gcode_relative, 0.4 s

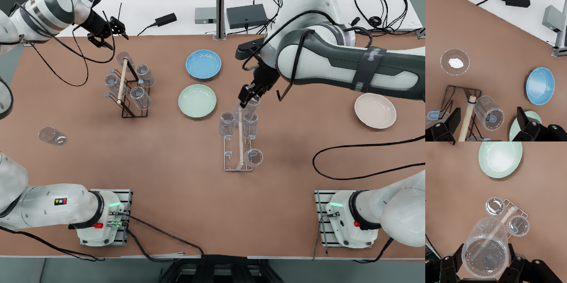R 342 -87 327, -17 25 -95, 55 -78 -30, 68. L 687 452 254, 17 -32 -93, 26 -90 36, 89. Camera -10 29 936, 32 2 -95, 0 -100 -2

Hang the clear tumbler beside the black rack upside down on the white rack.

T1 G91 G1 X-28.2 Y-15.3 Z-17.0 A-5.5 B-4.4 C8.4 S29.0
T2 G91 G1 X15.8 Y23.9 Z-38.7 A7.6 B5.0 C5.7 S89.0
